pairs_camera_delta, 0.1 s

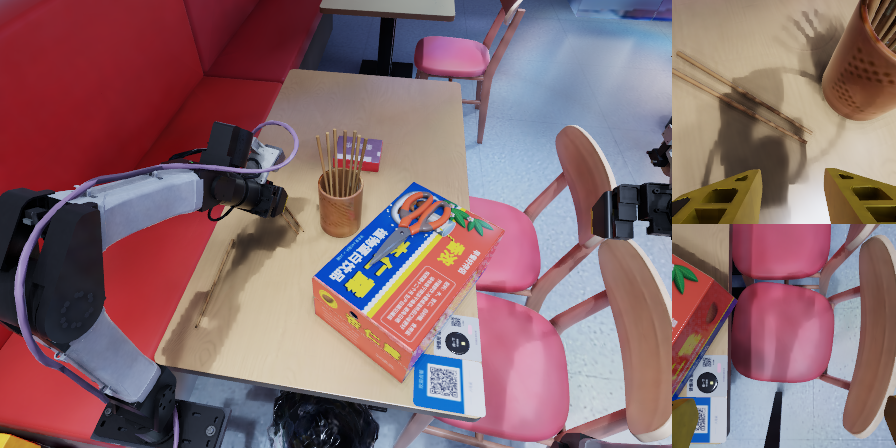R 410 7 525, 8 22 97, 99 10 -11, 94. L -133 -52 805, 32 4 95, 90 30 -32, 33. Camera 725, 0 -65 -76

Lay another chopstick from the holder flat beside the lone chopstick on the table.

R: position x=+0 y=+0 z=+0 grip=+1 | L: position x=+51 y=-73 z=-29 rotation rx=+20.9 ry=+10.3 rz=-2.8 grip=+4
